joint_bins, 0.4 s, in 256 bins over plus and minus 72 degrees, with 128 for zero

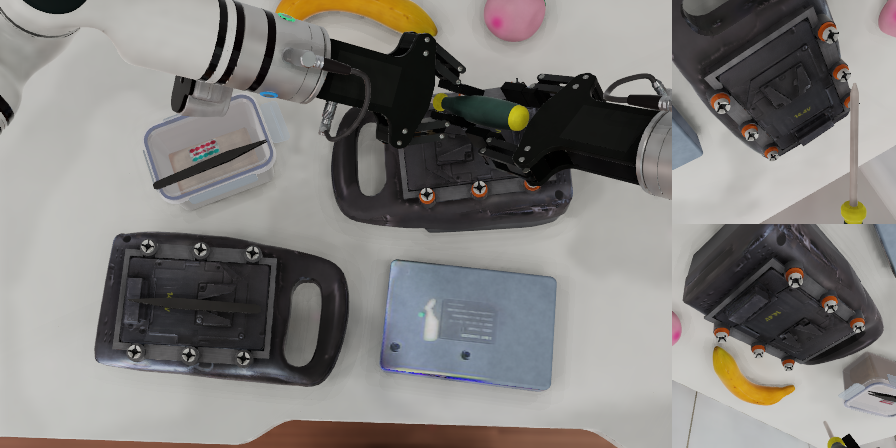R joints 24 75 -118 -111 -111 -42 -7, 381 -78 243, 45 62 -64, -80 60 3, 42. L joints -55 -98 115 48 -114 -64 291, 401 -47 221, 2 -83 -55, 87 -26 41, 20. Camera 139 9 800, 27 7 -96, 2 -100 -7

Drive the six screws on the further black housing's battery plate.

129 129 127 130 128 128 128 0 128 128 128 128 128 128 128 0
